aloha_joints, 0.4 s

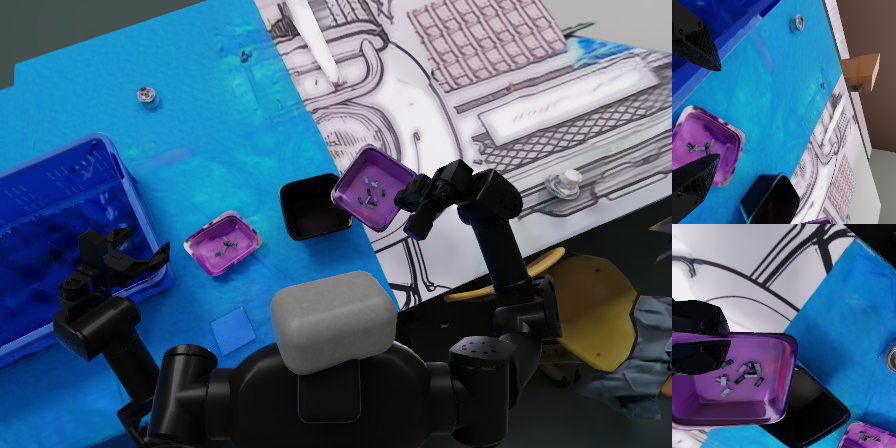R joints -27 -35 17 -100 32 -36 95, 452 -181 193, 16 32 -94, 48 80 35, 3. L joints 13 14 44 -131 -17 54 -80, 373 431 235, 74 -34 -58, -40 -92 3, 92. Camera 41 -13 1323, 31 0 -95, -2 -100 -1
[0.225, 0.251, 0.773, -2.295, -0.291, 0.939, -1.401, 1.00, -0.471, -0.615, 0.298, -1.737, 0.558, -0.622, 1.657, 0.03]

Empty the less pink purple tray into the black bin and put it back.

[0.225, 0.251, 0.773, -2.295, -0.291, 0.939, -1.401, 1.00, -0.666, -0.532, 0.541, -1.654, 0.635, -0.546, 1.637, 0.00]
